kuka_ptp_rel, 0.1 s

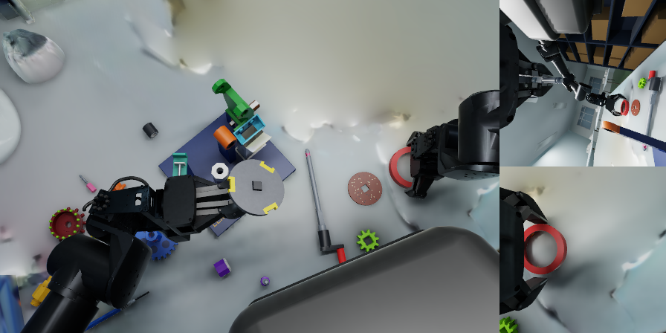R joints -62 -69 116 -107 133 -42 -6, 242 -378 0, 1 3 -100, -87 49 1, 104. L joints -13 45 -50 -102 -128 9 65, 269 9 288, -27 -95 18, 93 -31 -19, 11. Camera 164 42 907, 23 -9 -97, -36 -93 0

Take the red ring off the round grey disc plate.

R: PTP_REL {A1 -1.08, A2 -1.28, A3 -0.11, A4 -1.79, A5 0.29, A6 -1.14, A7 -0.61}
R: GRIP(103.7)
L: GRIP(0.0)
